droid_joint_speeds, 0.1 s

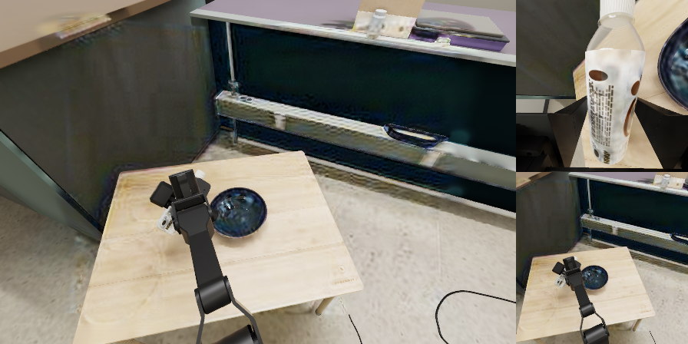R joints 21 118 96 -21 -10 49, 518 231 140, 61 42 -67, -17 -76 -63, 60. Camera 122 29 738, 65 -5 -76, -5 -100 2

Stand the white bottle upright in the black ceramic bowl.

[-0.27, -0.52, -1.12, 1.53, 0.03, -1.08, 0.77]
